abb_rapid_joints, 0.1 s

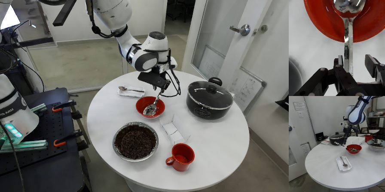R joints -19 45 18 -110 -14 163 -25, 662 14 114, 19 12 -97, -52 85 0, 42. Camera 260 -578 658, 36 68 -64, 90 -44 3
MoveAbsJ [-19.1,44.7,17.8,-109.8,-14.2,162.9,-25.4], vmax, fine, tool0;
g_MoveTo 42.2;

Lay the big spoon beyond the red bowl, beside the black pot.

MoveAbsJ [-16.9,48.2,15.8,-106.7,-14.6,164.1,-24.2], vmax, fine, tool0;
g_MoveTo 41.6;
